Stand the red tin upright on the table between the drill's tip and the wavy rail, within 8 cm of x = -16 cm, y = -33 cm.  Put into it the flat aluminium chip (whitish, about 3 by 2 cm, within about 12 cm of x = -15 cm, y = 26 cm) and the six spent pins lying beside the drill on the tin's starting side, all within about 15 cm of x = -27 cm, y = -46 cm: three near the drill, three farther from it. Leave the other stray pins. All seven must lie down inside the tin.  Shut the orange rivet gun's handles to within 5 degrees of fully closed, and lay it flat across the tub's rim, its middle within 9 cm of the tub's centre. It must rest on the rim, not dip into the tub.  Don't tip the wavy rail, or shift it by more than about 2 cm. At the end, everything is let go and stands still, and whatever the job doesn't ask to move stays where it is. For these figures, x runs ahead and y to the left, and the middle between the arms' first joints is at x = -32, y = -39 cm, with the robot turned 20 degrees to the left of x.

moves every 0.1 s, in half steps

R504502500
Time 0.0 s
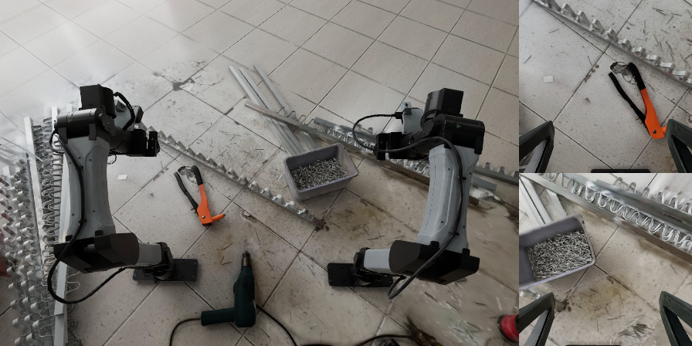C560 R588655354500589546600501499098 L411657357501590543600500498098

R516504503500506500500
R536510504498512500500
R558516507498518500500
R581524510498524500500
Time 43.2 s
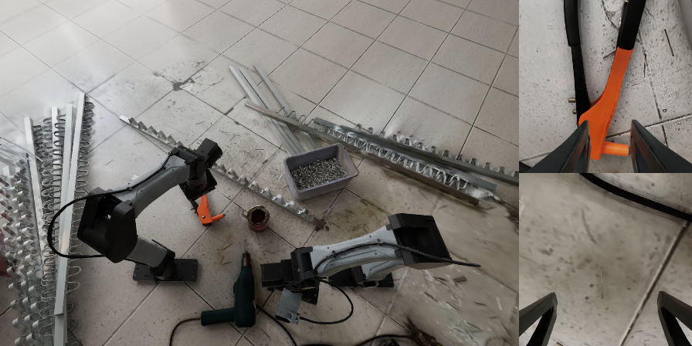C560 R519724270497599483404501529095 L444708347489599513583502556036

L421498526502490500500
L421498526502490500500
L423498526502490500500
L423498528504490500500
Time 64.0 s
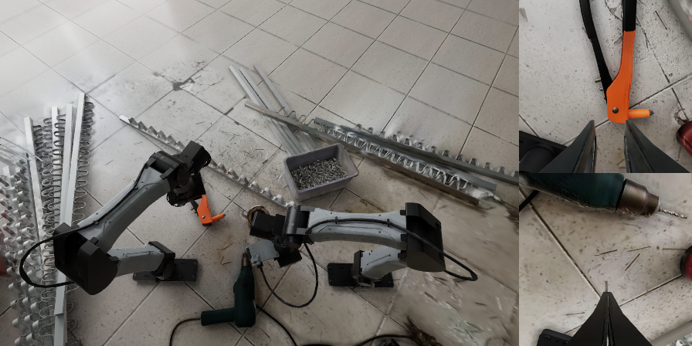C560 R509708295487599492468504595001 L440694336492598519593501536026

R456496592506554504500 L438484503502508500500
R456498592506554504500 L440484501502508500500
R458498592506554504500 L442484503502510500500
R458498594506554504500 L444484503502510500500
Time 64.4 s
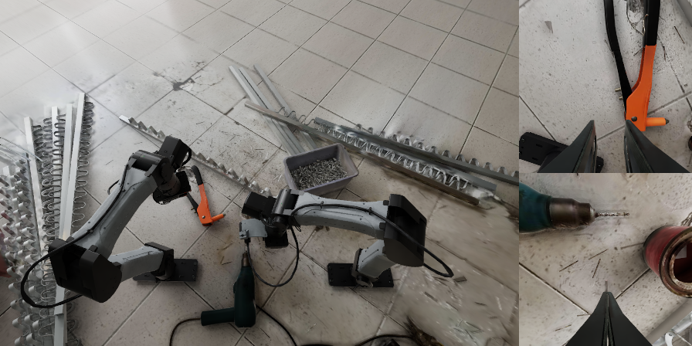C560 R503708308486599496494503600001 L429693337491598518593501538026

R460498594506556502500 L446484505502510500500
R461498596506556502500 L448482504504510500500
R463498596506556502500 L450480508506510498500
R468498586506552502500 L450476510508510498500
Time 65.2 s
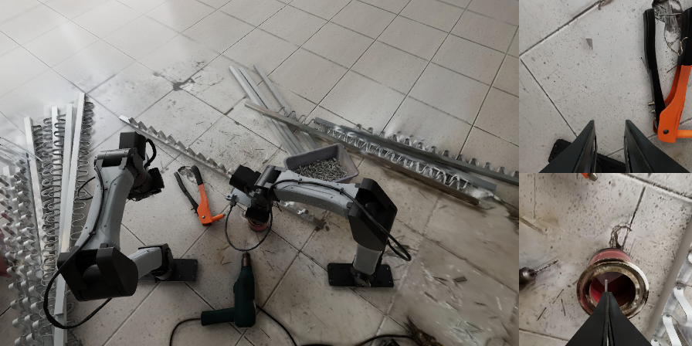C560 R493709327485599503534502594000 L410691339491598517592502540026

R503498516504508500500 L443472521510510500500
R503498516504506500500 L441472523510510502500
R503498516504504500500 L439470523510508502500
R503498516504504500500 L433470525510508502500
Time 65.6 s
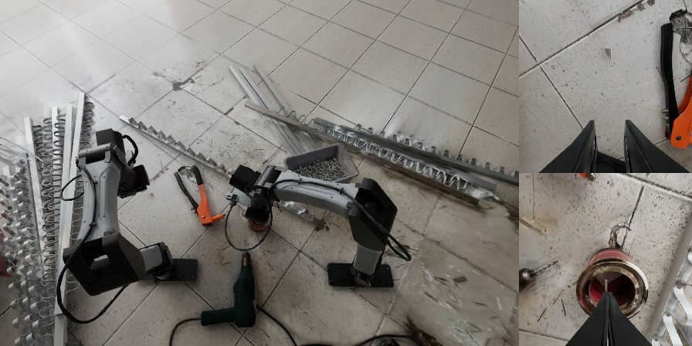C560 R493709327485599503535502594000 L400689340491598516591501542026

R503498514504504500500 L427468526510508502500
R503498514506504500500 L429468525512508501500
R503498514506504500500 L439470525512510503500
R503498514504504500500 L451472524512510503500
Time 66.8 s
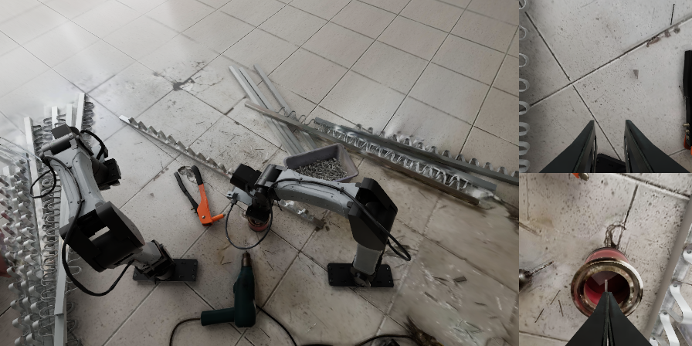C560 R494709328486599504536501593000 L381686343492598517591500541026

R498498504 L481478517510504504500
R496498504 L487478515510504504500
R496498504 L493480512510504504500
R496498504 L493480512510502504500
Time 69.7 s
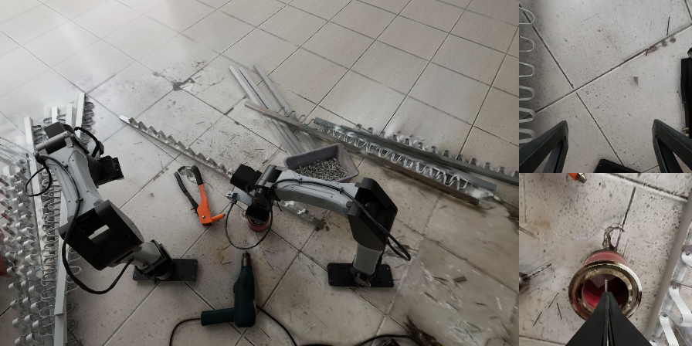C560 R494710328485599505536501593000 L379684345492597522592499540082

R510530492 L500496500502500502524
R504520496 L500496500500500502508
R502516496
R504518496
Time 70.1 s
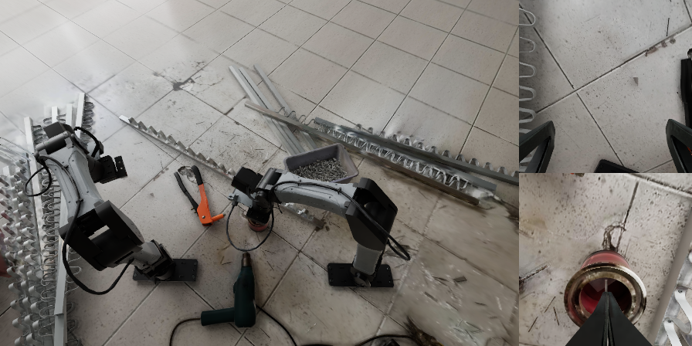C560 R494713328485599505537501593000 L379683345491597522592499540097

R506524494
R508526494
R506526494
R508522494
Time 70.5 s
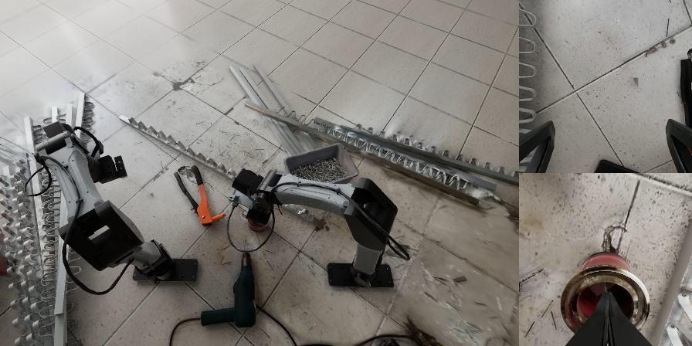C560 R494715328484599506537500593000 L379683345491597522592499540097

R508518494
R508516494
R510516492
R510516492
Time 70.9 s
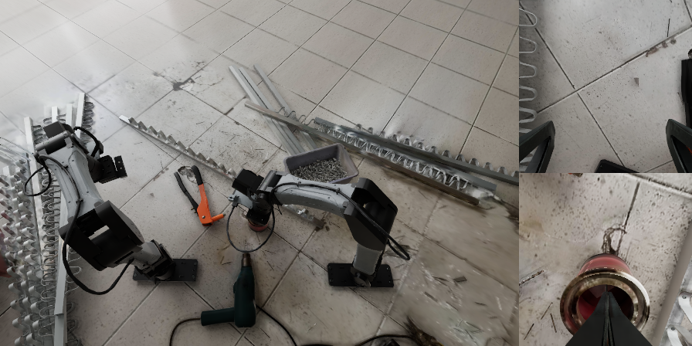C560 R494715329483598506537500593000 L379683345491597522592500540097

R510516492
R510516492498500494500
R510516492498500494500
R510516492498498494500
R510516492
R510516492498498494500
R510516492498498494500
R510516490498498494500
R510516490498498494500
R510516490498498494500
R510516492
R510516492
R510516492
R510514492
R510514492
R510512494
R510512494
R508512494
R508512492
R508512492
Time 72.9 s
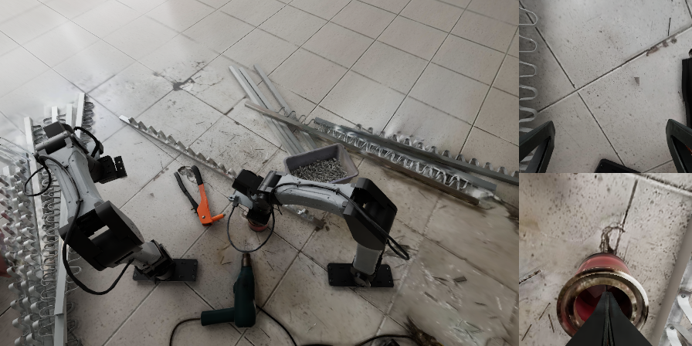C560 R494715329484599507537499593000 L379683345491597522592500540097

R508512492496500496521
R508512494496500496521
R508490492496500496515
R508468492
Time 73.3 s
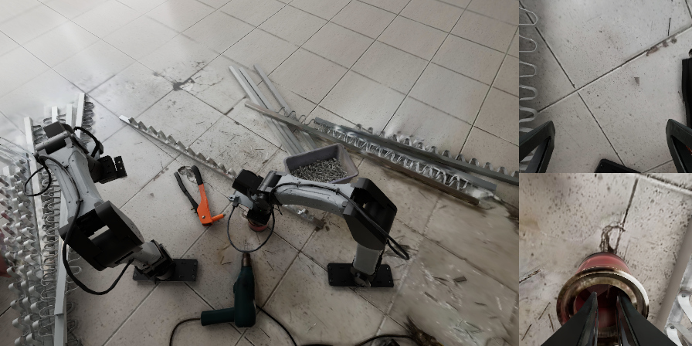C560 R494715329485599507537499593020 L379683345491597522592500540097

R516448467498496496500
R521434445
R534450420498492498500
R540466406498492500500
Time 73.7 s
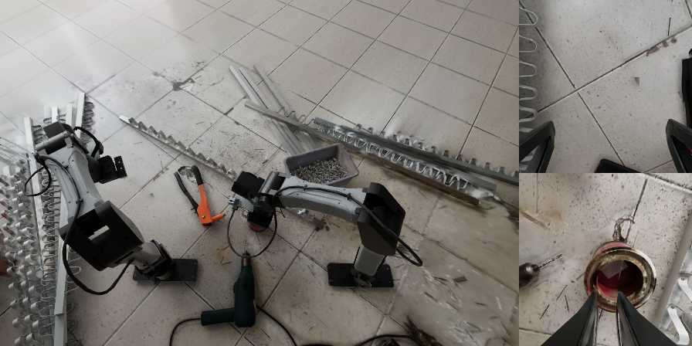C560 R496708322484599506534499594020 L379683345491597522592500540097

R540488424498494498500
R541510430498496496500
R535520432498496498500
R531538432
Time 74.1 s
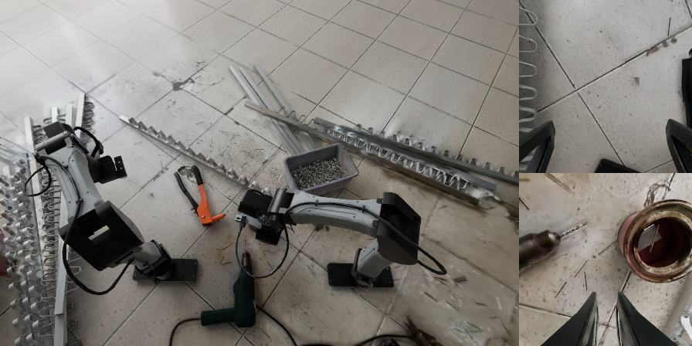C560 R502710310487599504531500595020 L379683345491597522592500540097

R521544443500494504500
R506532468502498506500
R499530482502498508500
R493528486504498510500
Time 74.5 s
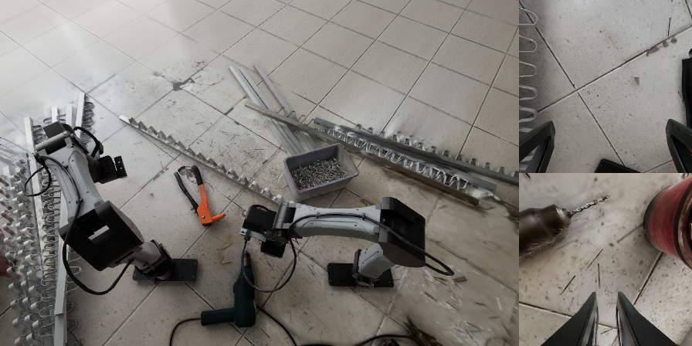C560 R505716304488599503529500596020 L379683345491597522592500540097

R499532484502496506500
R499530484502496506500
R496518490502498506500
R498518492
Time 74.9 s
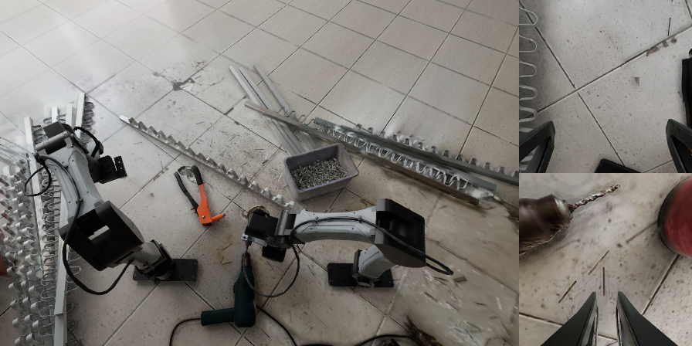C560 R505722302486599504528500596020 L379683345491597522592500540097

R498518494
R502520494
R504524494
R504526494
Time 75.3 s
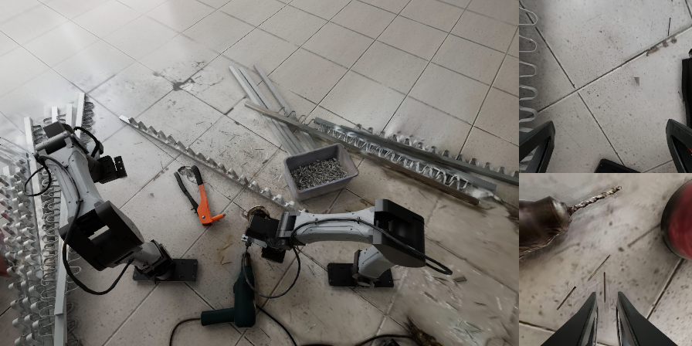C560 R505723302484599505528500596020 L379683345491597522592500540097

R504526492
R504518494
R504512494
R506508494
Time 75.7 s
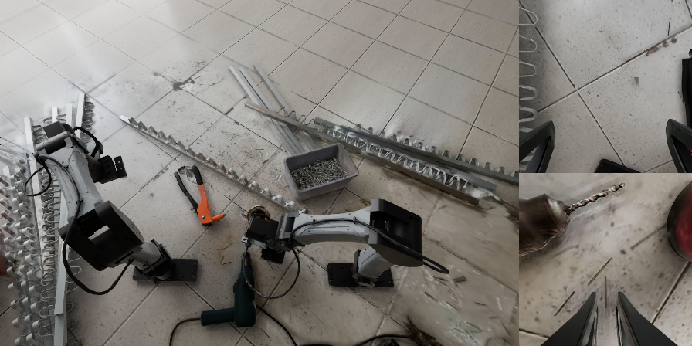C560 R504725302484599505528500596020 L379683345491597522592500540097

R508508494
R508510494
R508508494
R508508494
R508508494
R508508494
R508508494
R508508494
R508508494
R508508494
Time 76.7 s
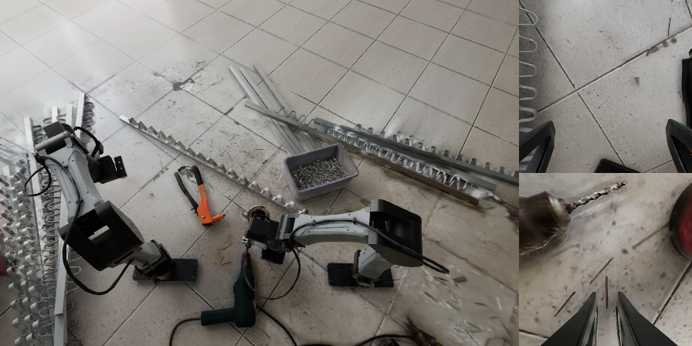C560 R505726302485599505528500596020 L379683345491597522592500540097

R506506496
R504504498
R502502500
hold
R502506500500498500495
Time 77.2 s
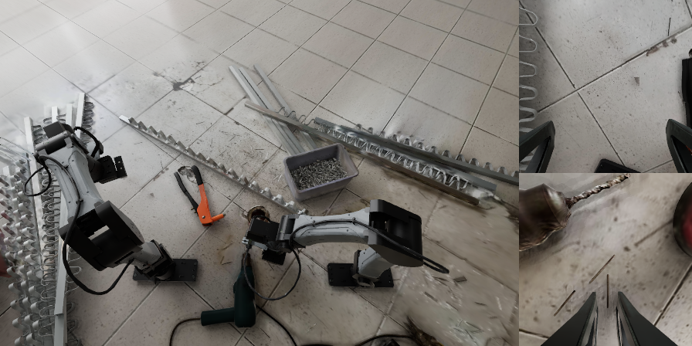C560 R505726301485599505527500596020 L379683345491597522592500540097

R506510498500498500495
R504512498500498500494
R502512500500498500494
R498510500500498500495
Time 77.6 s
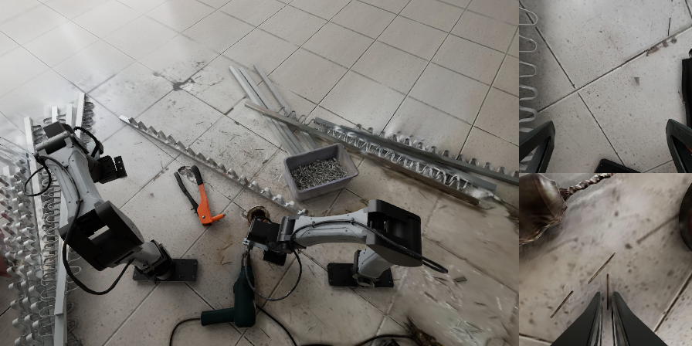C560 R506728301485599504527500596012 L379683345491597522592500540097

R498510500500498500495
R500510502500500500495
R500510502500500500495
R502510504502500500495
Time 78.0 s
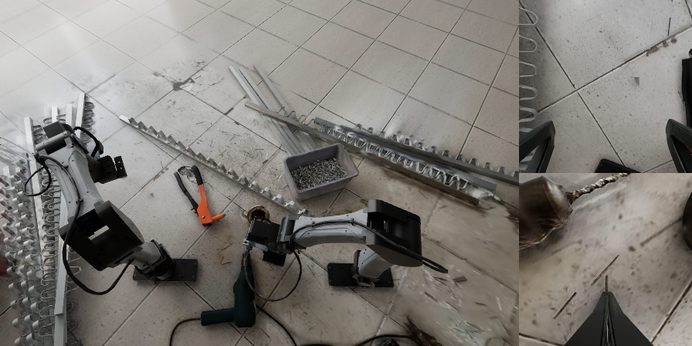C560 R505728301484599504527501596001 L379683345491597522592500540097

R504510504
R504510504
R504510504
R504480504
R504450506502502498507
R504420508502504498500
R498394508502506502500
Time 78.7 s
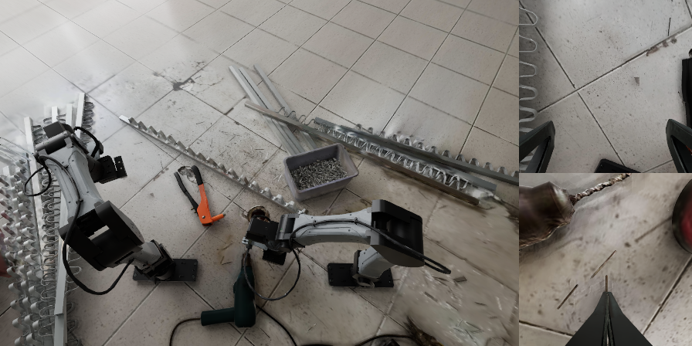C560 R505723301486599504527500596001 L379683345491597522592500540097

R495394520500508502500
R500406532500508498500
R499436552498508494500
R495456568498508494500
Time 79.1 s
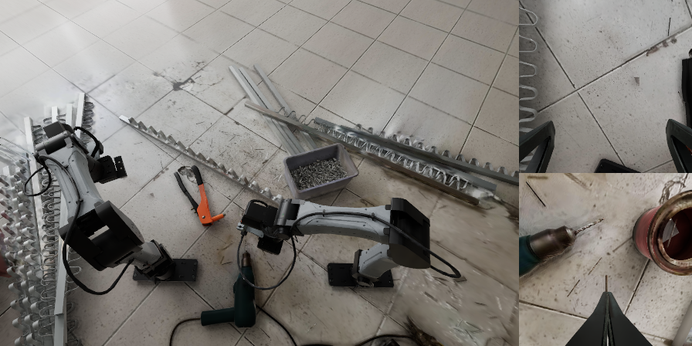C560 R501709307483598506533500594001 L379683345491597522592500540097

R497480558498504494500
R493494554498500494500
R488496549
R482494549
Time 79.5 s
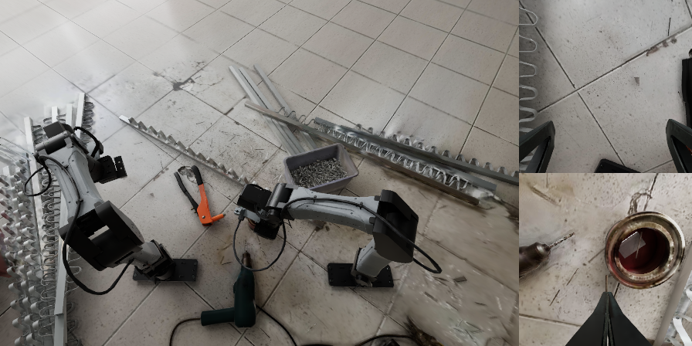C560 R500709317486599507537499593001 L379683345491597522592500540097

R482494545498496500500
R487492531
R487492525498496502500
R491492520
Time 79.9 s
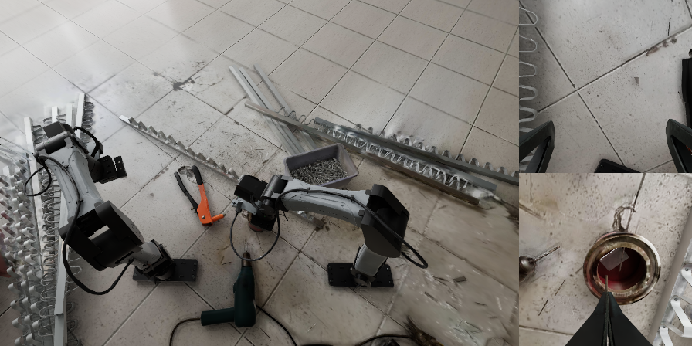C560 R498709322487599507537498593001 L379683345491597522592500540097

R491492520
R491492518
R489492519496498502500
R489492517
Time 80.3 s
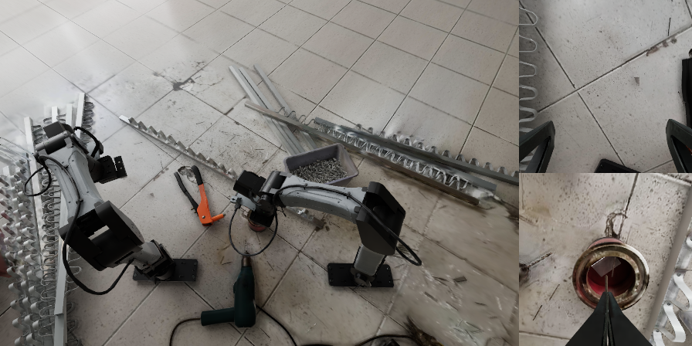C560 R497710325487599508537498593001 L379683345491597522592500540097

R491492514
R494492508
R496492504
R496492500496496502500
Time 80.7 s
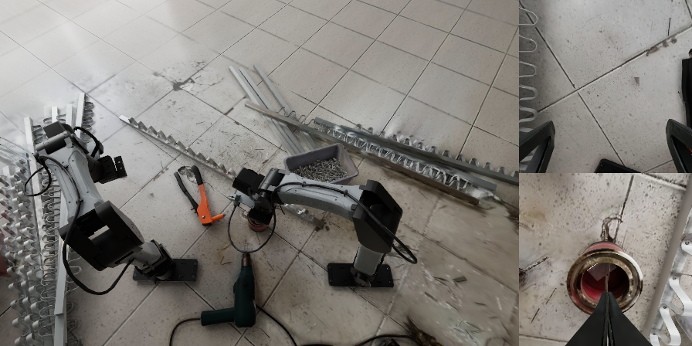C560 R496710327487599508538498593001 L379683345491597522592500540097

R496492500
R496492500
R496490500
R496490500
R498492500
R500496498
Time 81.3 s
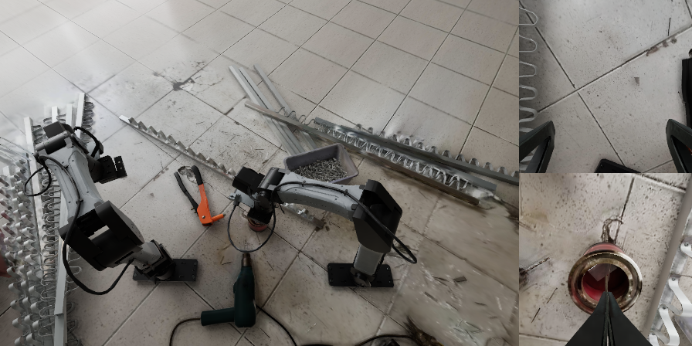C560 R496709327487599507537498593001 L379683345491597522592500540097

R500496500
R500496500
R500496500
R498496500
R498496500
R498496500
R498496500
R498496500
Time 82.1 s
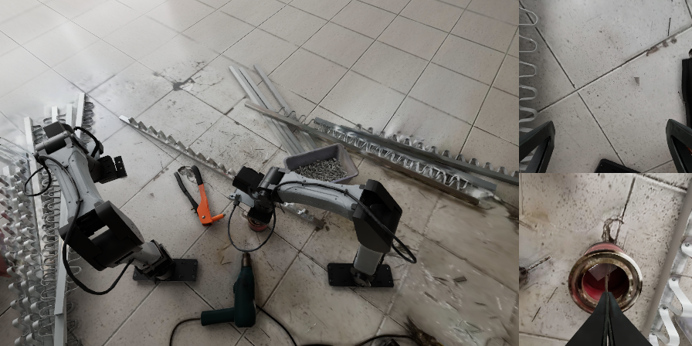C560 R496709327486599506537499593001 L379683345491597522592500540097

hold
hold
hold
hold
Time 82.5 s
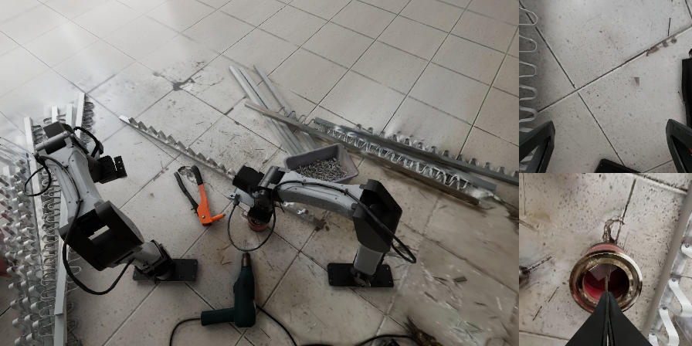C560 R496709327486599506536500593001 L379683345491597522592500540097

R500506498
R498512496
R498524496
R498532496
R500536496
R500530496
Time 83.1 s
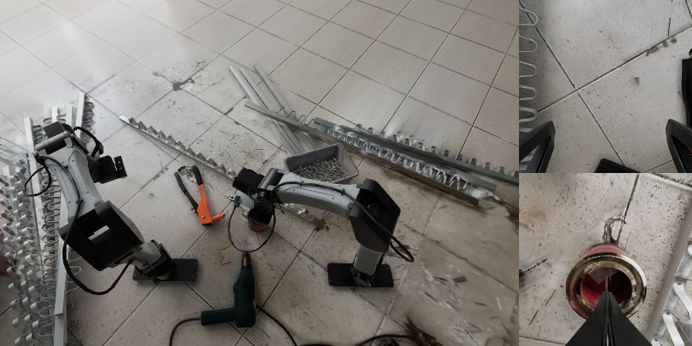C560 R496712327487599506536500593001 L379683345491597522592500540097

R498526496
R498524496
R500528496
R500528496
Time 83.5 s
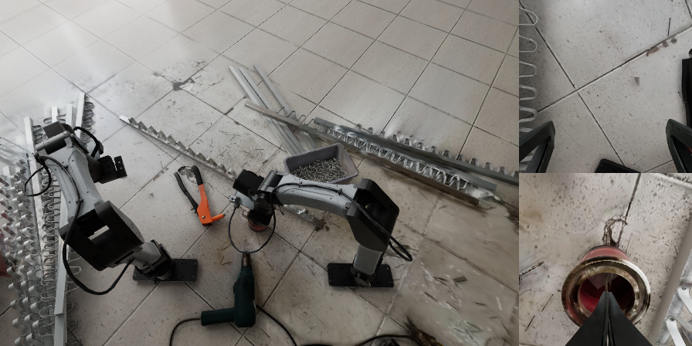C560 R496714327486599506536500593001 L379683345491597522592500540097

R500524498
R500516498
R500512496
R502510496
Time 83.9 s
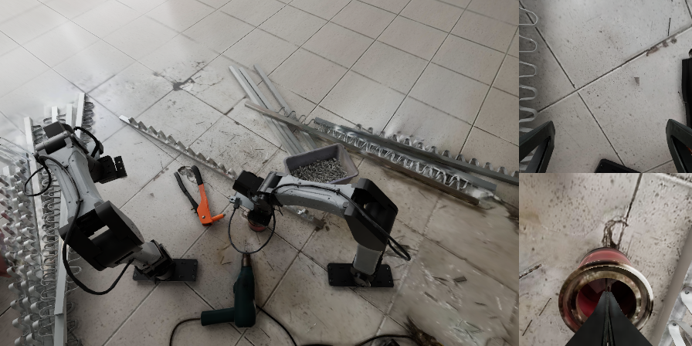C560 R495716328486599506536500593001 L379683345491597522592500540097

R504510494
R504512496
R504512494
R504510494
R504510494
R504510494
R504510494
R504510494
R504510496
R504508496
